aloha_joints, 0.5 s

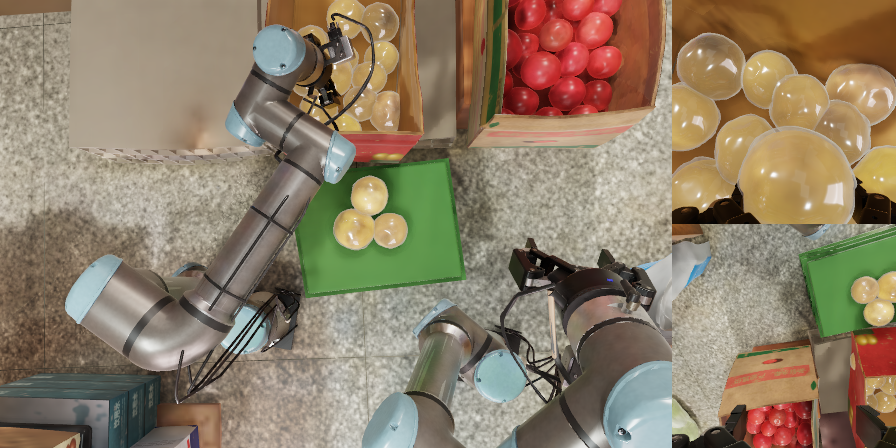R joints 59 -114 48 -49 -77 -28, 261 -226 514, 46 -1 -89, 0 100 -1, 88. L joints 66 -88 91 -108 -92 -140, 574 172 134, 21 -14 -97, -88 -45 -13, 76. Camera 212 4 1205, 5 10 -99, 16 -98 -9
[1.147, -1.534, 1.586, -1.883, -1.607, -2.451, 0.87, 1.027, -1.987, 0.844, -0.849, -1.343, -0.492, 1.00]

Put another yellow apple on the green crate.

[1.129, -1.580, 1.529, -1.813, -1.604, -2.412, 0.42, 1.027, -1.987, 0.844, -0.849, -1.343, -0.492, 1.00]
